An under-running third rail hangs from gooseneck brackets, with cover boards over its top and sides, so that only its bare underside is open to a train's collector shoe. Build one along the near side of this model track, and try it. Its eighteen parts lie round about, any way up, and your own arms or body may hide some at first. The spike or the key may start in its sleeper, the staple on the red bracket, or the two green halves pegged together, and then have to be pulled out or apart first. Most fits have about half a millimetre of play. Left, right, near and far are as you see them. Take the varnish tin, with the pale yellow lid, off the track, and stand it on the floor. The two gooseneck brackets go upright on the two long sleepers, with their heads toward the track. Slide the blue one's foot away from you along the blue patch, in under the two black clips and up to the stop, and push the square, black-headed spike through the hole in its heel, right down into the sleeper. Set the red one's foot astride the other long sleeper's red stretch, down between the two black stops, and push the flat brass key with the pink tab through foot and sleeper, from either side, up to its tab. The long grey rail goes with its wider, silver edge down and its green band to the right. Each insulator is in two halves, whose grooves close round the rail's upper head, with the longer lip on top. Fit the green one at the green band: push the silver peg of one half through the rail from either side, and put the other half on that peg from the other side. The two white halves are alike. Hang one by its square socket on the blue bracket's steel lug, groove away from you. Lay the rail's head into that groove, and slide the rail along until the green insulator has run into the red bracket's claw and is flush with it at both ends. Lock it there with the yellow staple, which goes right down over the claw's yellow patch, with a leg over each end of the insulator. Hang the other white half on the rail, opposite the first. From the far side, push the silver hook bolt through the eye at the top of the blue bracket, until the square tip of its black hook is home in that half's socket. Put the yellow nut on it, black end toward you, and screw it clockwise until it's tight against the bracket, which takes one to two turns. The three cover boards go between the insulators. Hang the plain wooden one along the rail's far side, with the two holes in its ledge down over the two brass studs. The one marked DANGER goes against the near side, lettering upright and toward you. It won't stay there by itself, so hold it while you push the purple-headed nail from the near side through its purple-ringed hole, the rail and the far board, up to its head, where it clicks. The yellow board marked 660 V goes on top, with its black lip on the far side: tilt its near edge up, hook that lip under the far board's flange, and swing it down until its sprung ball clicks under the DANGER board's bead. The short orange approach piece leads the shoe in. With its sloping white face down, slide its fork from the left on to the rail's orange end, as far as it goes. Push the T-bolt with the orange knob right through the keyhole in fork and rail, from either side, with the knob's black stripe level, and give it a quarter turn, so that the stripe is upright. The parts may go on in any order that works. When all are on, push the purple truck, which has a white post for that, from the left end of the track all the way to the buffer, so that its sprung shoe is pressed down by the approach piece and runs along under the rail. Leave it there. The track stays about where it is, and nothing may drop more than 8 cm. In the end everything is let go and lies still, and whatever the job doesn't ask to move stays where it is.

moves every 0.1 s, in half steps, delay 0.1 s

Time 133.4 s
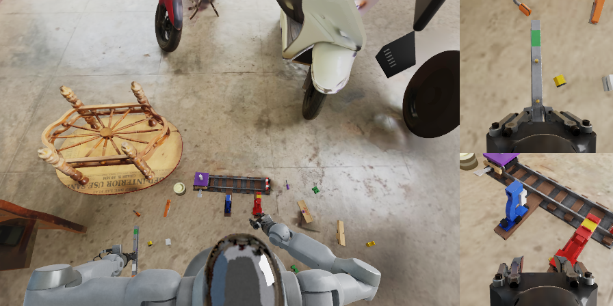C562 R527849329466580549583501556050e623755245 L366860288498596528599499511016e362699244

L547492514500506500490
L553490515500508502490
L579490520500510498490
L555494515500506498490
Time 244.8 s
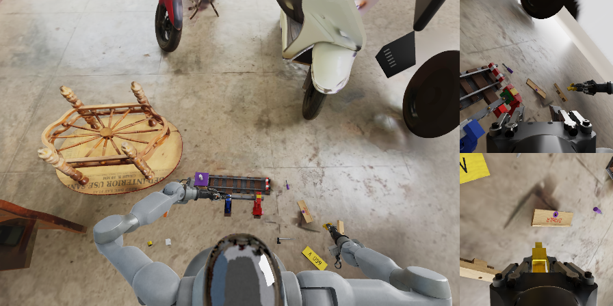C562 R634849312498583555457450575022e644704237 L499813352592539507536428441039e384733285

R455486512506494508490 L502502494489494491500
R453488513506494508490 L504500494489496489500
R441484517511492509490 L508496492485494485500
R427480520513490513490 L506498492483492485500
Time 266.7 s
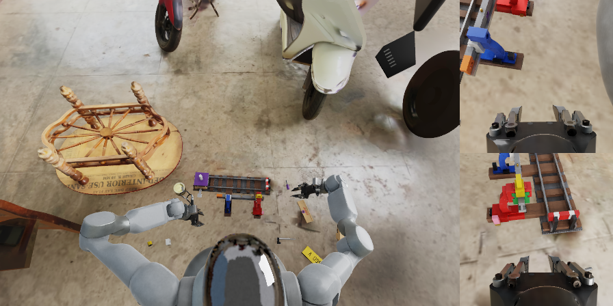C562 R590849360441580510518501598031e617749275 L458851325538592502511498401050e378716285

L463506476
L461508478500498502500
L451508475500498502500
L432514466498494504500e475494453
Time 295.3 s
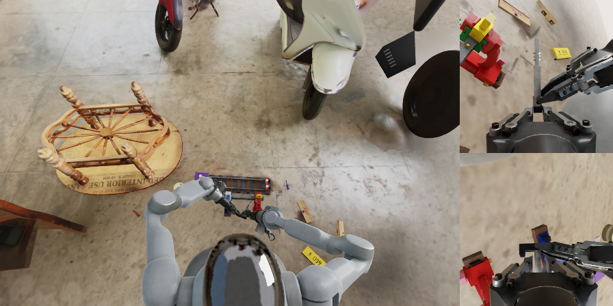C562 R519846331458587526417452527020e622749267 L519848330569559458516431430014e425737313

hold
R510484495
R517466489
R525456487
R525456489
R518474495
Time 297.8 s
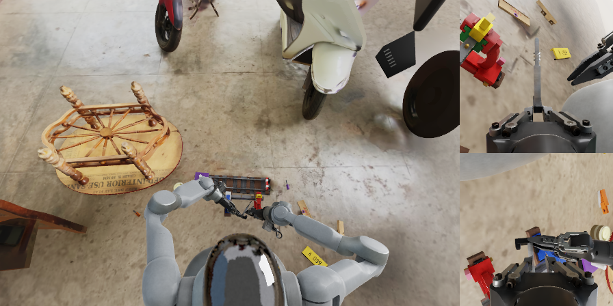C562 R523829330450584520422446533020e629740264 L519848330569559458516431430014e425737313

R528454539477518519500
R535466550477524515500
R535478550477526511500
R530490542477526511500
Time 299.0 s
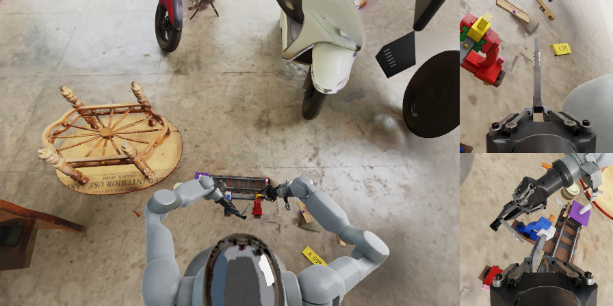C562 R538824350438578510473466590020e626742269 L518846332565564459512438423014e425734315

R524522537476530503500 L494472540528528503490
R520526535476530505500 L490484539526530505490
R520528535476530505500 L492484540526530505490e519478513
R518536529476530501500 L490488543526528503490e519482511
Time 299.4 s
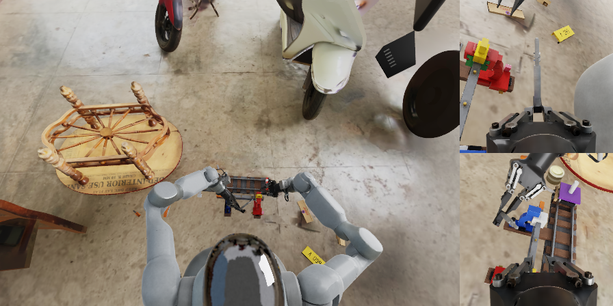C562 R541828357438577510494483598020e622745273 L516842339553574459495455411014e428726319

R516538529476530501500 L492488544524528503490
R507550520476530499500 L490492545524530505490
R503562516478530495500 L492494544524530505490
R494540506488516499500e474526505 L488498545524530505490
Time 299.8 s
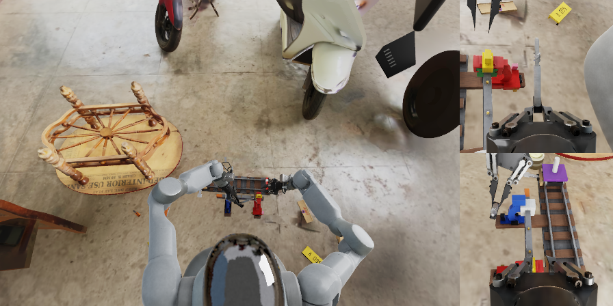C562 R544837362441580511517499599020e618748276 L514841346543582462475470408014e433722322

R494516498e486516499 L490496545524530505490e518492505
L490498543524530505490e514494503
L496496540522530503490
L494498540522532503490
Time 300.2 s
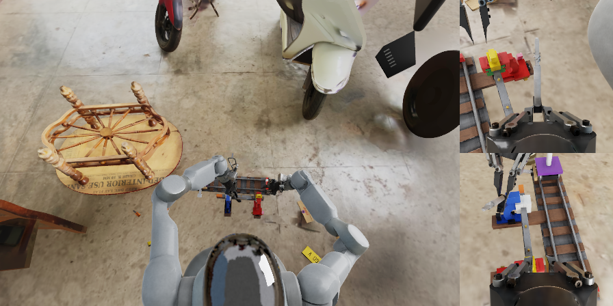C562 R543839362441580510518501598020e615751276 L511841353532589468455484412014e437719323

L492498544524530503490
L488500543524530505490
L490498539522532505490e508494502
L494500538522532505490e506500500
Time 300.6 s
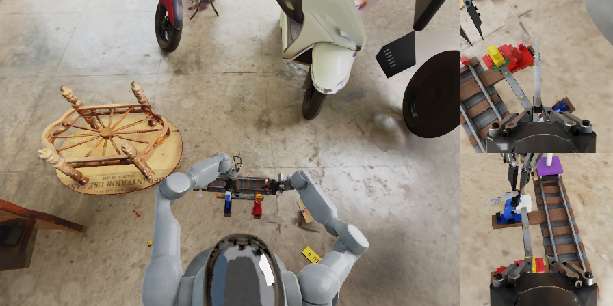C562 R543839362441580510518501598020e615751276 L508842361522595477435497424014e441716324

L498500536522530503490
L496502536522532503490
L496500538522532505490
L492502540522530505490
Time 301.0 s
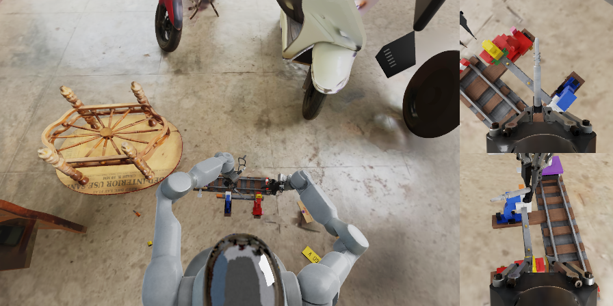C562 R543839362441580510518501598020e615751276 L506843369515598489420506441014e442715325

L492502538522532505490e498504498
L490504539520532505490e494510496
L498506536518530503490
L494508540520532505490
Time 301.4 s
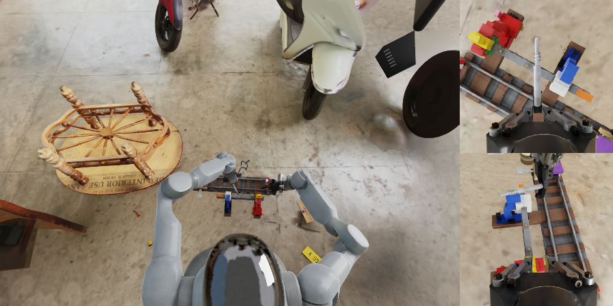C562 R543839362441580510518501598020e615751276 L503845377511599501408510463014e443715325

L490510545522532507490
L488512547520532507490e500516496
L490516545520532507490e500524494
L494528538514524507490
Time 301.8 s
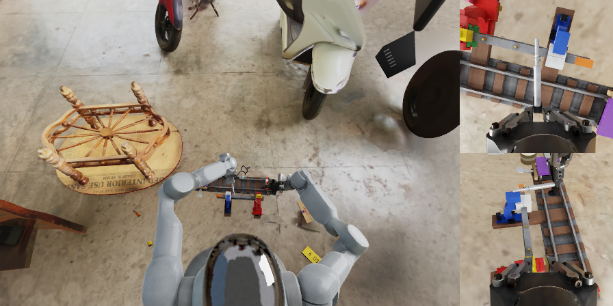C562 R543839362441580510518501598020e615751276 L501848386508599515401509489014e445716325

L490532531511520509490
L493528526508516508490
L491522524506512506490e514532491
L495512516504506504490e502528492
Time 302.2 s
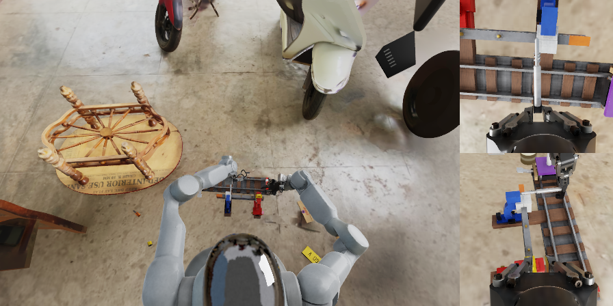C562 R543839362441580510518501598020e615751276 L498854391503598520400503502014e448721324

L500510504502502502490
L498512498
L496514496502504502490
L498514496502506504490
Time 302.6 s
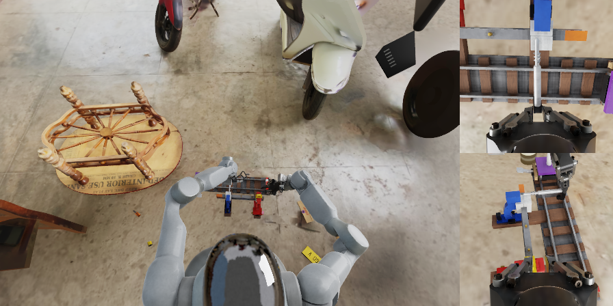C562 R543839362441580510518501598020e615751276 L498857391503598521400502504014e449725323

L500512496502504504490
L502512496502504502490e492522492
L498510498e488522493
L500506496
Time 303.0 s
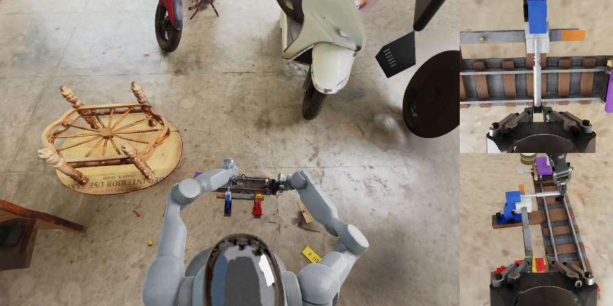C562 R543839362441580510518501598020e615751276 L498859390501597522400500508014e449727322

hold
L498498504
L498498504
L498498504
L498498504
L498498504
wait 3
L498496500502500502490
L496496498504498506490
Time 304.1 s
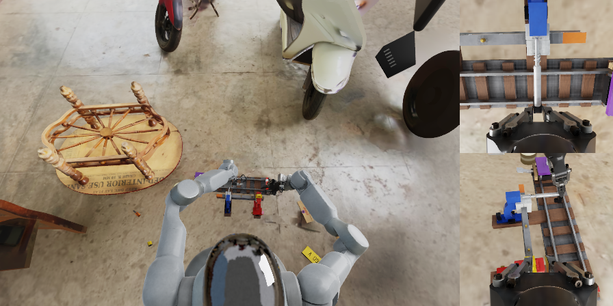C562 R543839362441580510518501598020e615751276 L497859390501597523400499507014e448728321

L498498494
L503500490
L503500490e486510495
L500500492e482514495
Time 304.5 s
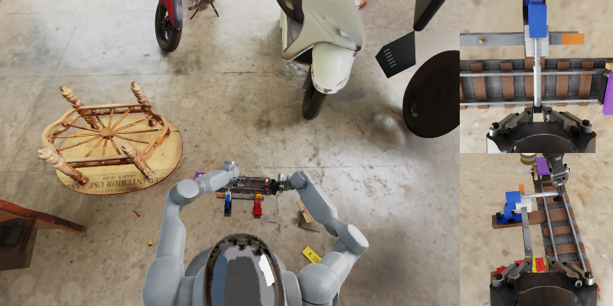C562 R543839362441580510518501598020e615751276 L496858390498597525400496507014e447728321

L503504484
L503502480
L501502484
L501500486
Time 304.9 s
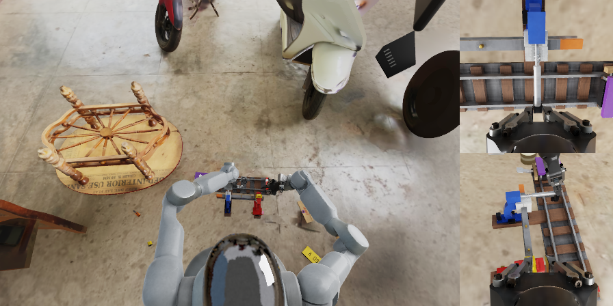C562 R543839362441580510518501598020e615751276 L496859387499597524400497506014e444729321

L503498486
L501500488e484512493
L503500486e481516491
L503504482
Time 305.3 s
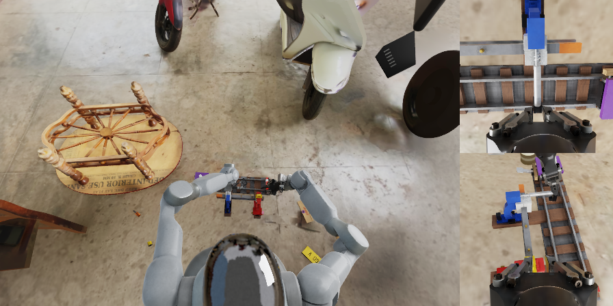C562 R543839362441580510518501598020e615751276 L496858386498597524400497506014e441729320

L505502484
L501502486
L499502484
L501502486
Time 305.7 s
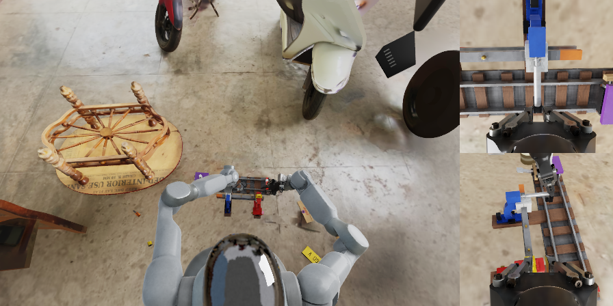C562 R543839362441580510518501598020e615751276 L496859383499597524400497506014e439731320

L501502484e486512493
L501500484e481514491
L501502484
L503502490
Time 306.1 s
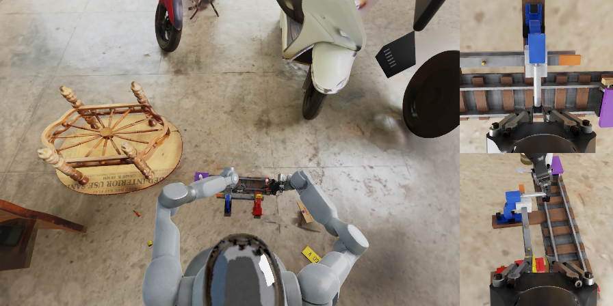C562 R543839362441580510518501598020e615751276 L496859381499597524400497506014e437732319

L502502492
L501502490
L499502486
L499502484
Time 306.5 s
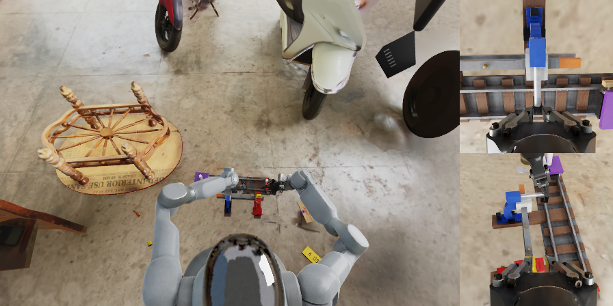C562 R543839362441580510518501598020e615751276 L496859379499597524400497506014e436732318

L501502482
L501502484e487514491
L501502484e485516491
L501502482
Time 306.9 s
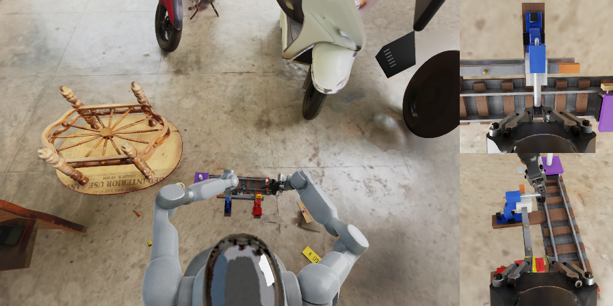C562 R543839362441580510518501598020e615751276 L496859377499597524400497506014e434733318

L503502486
L501502486
L501502484
L501502486
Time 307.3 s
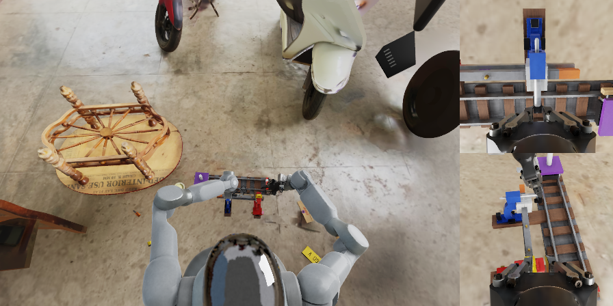C562 R543839362441580510518501598020e615751276 L496859375499597524400497506014e432734317

L501502488
L499502490
L501502490
L501502490e492512492
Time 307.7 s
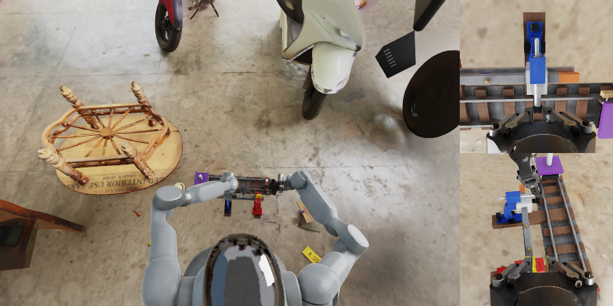C562 R543839362441580510518501598020e615751276 L496859374499597524400497506014e431734316

L501502490e492512492
L501502488
L501502484
L501504482
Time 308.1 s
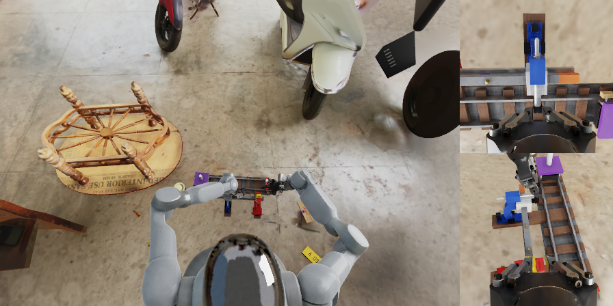C562 R543839362441580510518501598020e615751276 L495858373499597525400497506014e430735316

L501504482
L501502486
L501502490
L501504490
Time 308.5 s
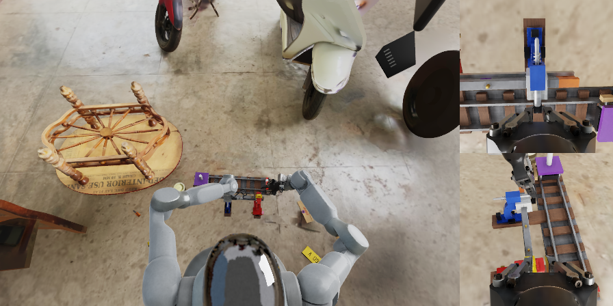C562 R543839362441580510518501598020e615751276 L495859371499597524400497506014e429735315

L502504492
L502504492
L502504492
L502504494
L502502494
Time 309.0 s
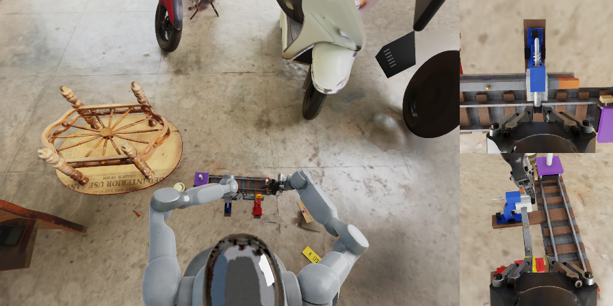C562 R543839362441580510518501598020e615751276 L495859371499597525400497506014e429736315

L500502494
L502504494
L502504496
L500502496
L500502496
L502502496
L502502496
L502502496e498508494
L500504496e496508494
L502504496
L502502496
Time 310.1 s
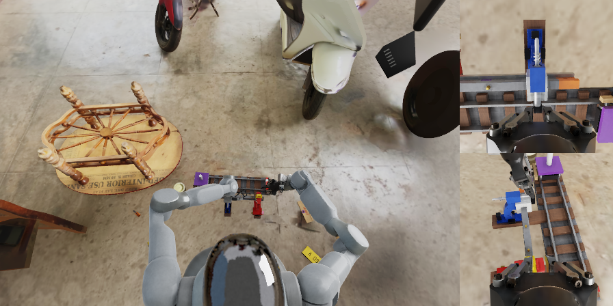C562 R543839362441580510518501598020e615751276 L495859370499597525400497506014e429736315

L500502496
L500502496
L502502496
L502502496
L502502496
L502502496
L502502496
L500502496
L500502496
L500502498
L500500500
L500500500500500500514
L500500500500500500510
L500500500500500500508
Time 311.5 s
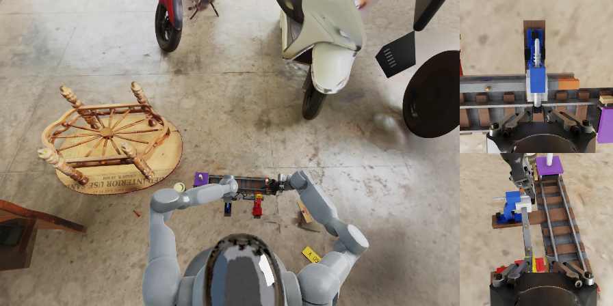C562 R543839362441580510518501598020e615751276 L495859370499597524400497506022e428736315

L500498504
L500498504
L498498504
L498498504
L500498504
L500498504
L498498504
L498498504
L500498504
L500498504
L498498504
L498498504
L500498504
L500498504
L498498504
L498498504
L500498504
L500498504
L498498504
L498498504
L500498504
L500498504
L498498504
L498498504
L500498504
L500498504
L500498504
L500498504
L500498504
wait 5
L485458483498504500500
L470418466496508502500
L458428462496512502500
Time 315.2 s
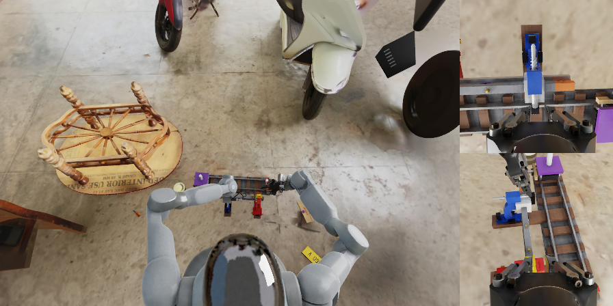C562 R543839362441580510518501598020e615751276 L491851367497597523400495508023e423733314

L456460458494516502500
L444478455492516504500
L462484472494510502500
L462492472494510502517
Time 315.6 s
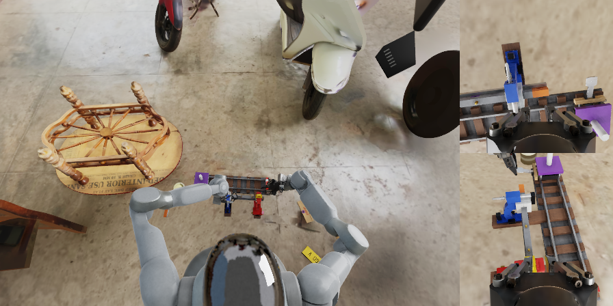C562 R543839362441580510518501598020e615751276 L481845361498598519402494517023e411725312

L450496463494514502517
L432498460492516504512
L456498468494512504500
L458500470496510504500
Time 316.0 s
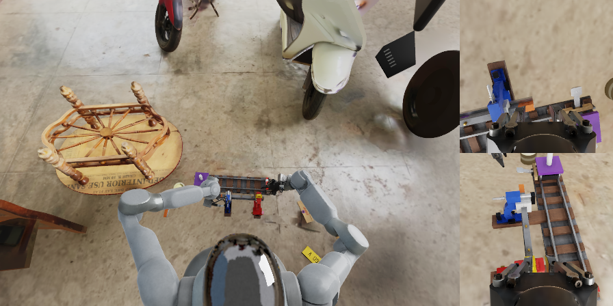C562 R543839362441580510518501598020e615751276 L471844354497599515404493527039e402721309

L448502463494514504500
L432504460492516504500
L456502472494510502500
L456504470494510504500e482470495
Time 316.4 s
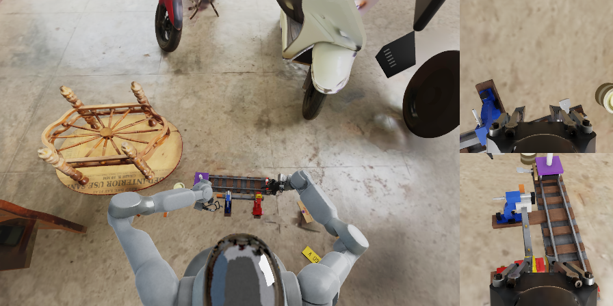C562 R543839362441580510518501598020e615751276 L460845348495599512407491536040e396718305

L448506463492514504500e480462495
L432508460492516506500
L452506470494510504500
L458508468494510502500
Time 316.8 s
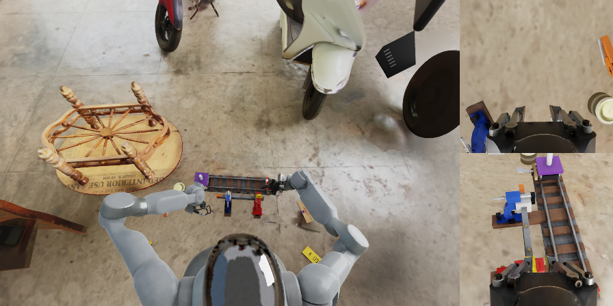C562 R543839362441580510518501598020e615751276 L449846341493599507411491545040e392712303

L448510467494514502500e488466497
L432516458492514506500e488458499
L452508472494510506500
L456512468494510504500
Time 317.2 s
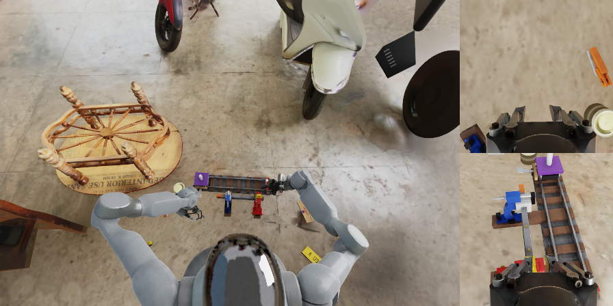C562 R543839362441580510518501598020e615751276 L439848335491600504416490553040e389707302

L448514467494514502500
L434520457490514505500e496468500
L454512470494510504500e511464515
L453512476496510506500
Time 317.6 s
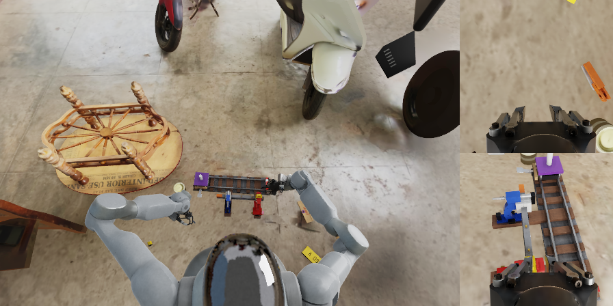C562 R543839362441580510518501598020e615751276 L429851329489599501421491561040e388704301

L446518467494514504500
L436522459492514504500
L452516472494508504500e513478513
L457516474494508504500e521478521
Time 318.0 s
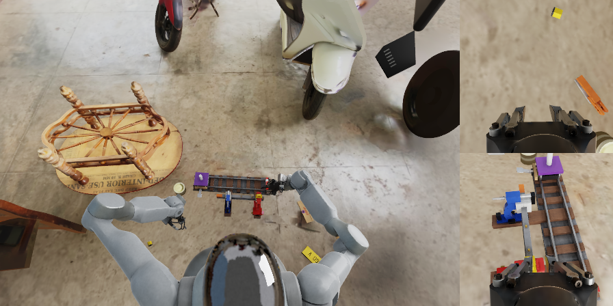C562 R543839362441580510518501598020e615751276 L418854322487599498427492568040e388701301

L446518471494514504500
L432524462492514506500
L452518470494508504500
L456518472494508504500e513496511
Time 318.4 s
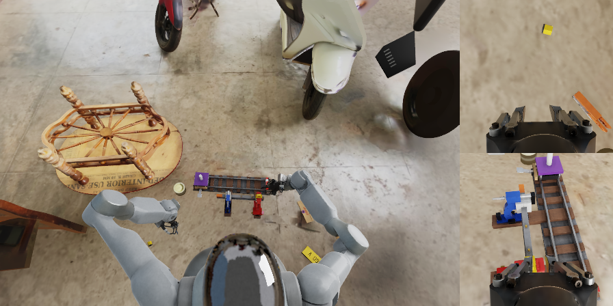C562 R543839362441580510518501598020e615751276 L408858317483598495434493575040e390699303

L446522467494512504500e515498513
L434524463492516506500
L452518472494510504500
L457520474496510502500
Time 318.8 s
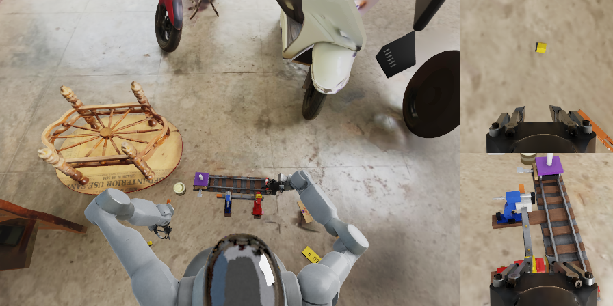C562 R543839362441580510518501598020e615751276 L398862311480598492441494580040e391700304

L448524469494512502500
L438526459492512506500
L454520470494508504500
L465518476496508502500
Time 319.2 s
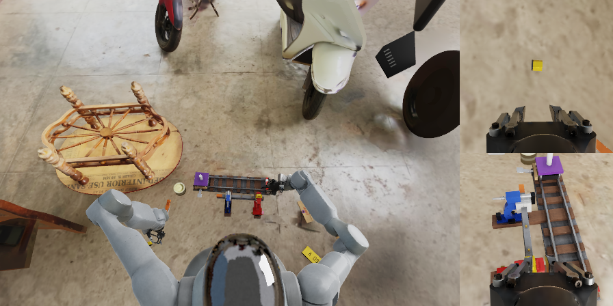C562 R543839362441580510518501598020e615751276 L388866306478597490447497585040e391702304

L465516482496508504500
L467514478496506504500
L475512483496506502500
L479510485
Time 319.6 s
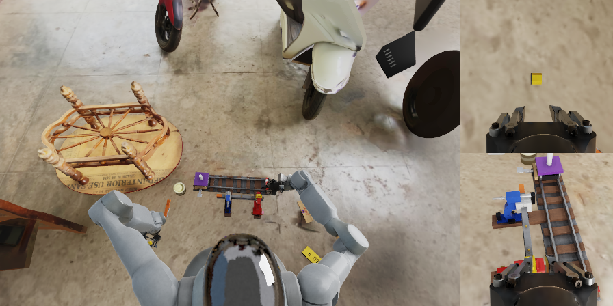C562 R543839362441580510518501598020e615751276 L383869303476596489452498588040e392705304

L483508489498504502500
L485506491
L485506489498504500500
L485506489
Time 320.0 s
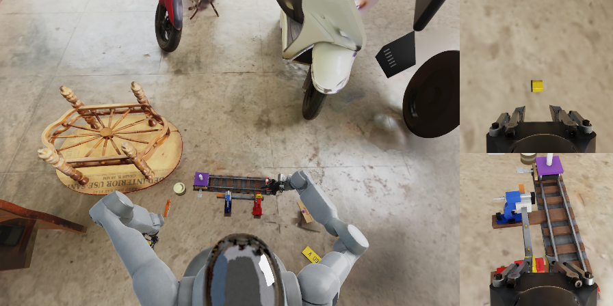C562 R543839362441580510518501598020e615751276 L380870301475596489454498589040e392706304

L485508489498502502500
L489506491
L494502494
hold
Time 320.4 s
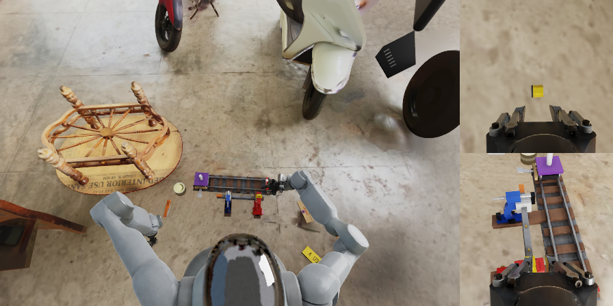C562 R543839362441580510518501598020e615751276 L378871300474596489455498589040e392708304

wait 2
L484522493
L473538487
L469540488500496500500
L478532495
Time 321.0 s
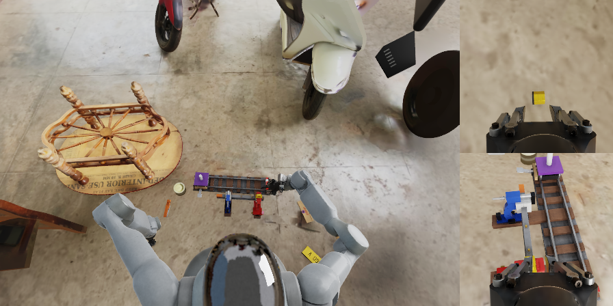C562 R543839362441580510518501598020e615751276 L374876298474596488454499589040e392712303

L484526499
L492524496
L496520500
L498516500
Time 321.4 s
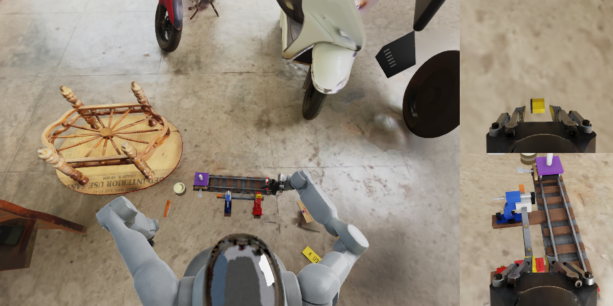C562 R543839362441580510518501598020e615751276 L371881297474596488454499589040e393717303

L498516500
L498516498
L498512498
L498510500
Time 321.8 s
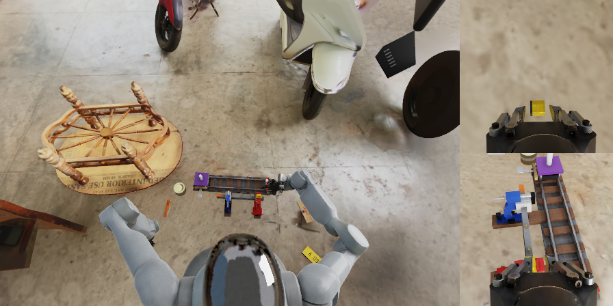C562 R543839362441580510518501598020e615751276 L370884297474596488454498589040e393719303

L500508500
L502506500500500500461
L502502500500500500461
L504502502500500500473
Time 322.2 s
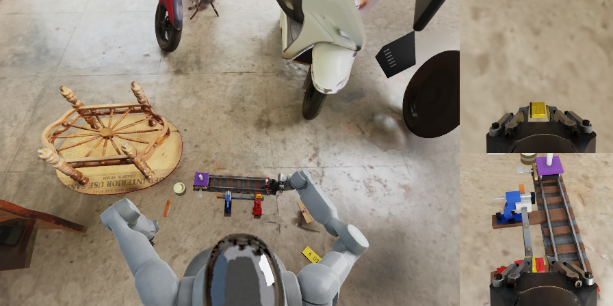C562 R543839362441580510518501598020e615751276 L370885297474596488454498589024e394721302

L502500500500498500478
L502500500500498500477
L502500502500500500478
hold
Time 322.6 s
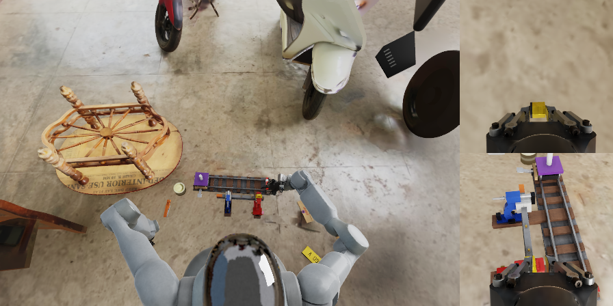C562 R543839362441580510518501598020e615751276 L370885297474596488454498589024e393719303

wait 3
R495500490492506504520 L510472501500500498490
R493500480485510511520 L516444503502500496490
R493504476483512515514 L518430503
R499504486490508509500 L514456491
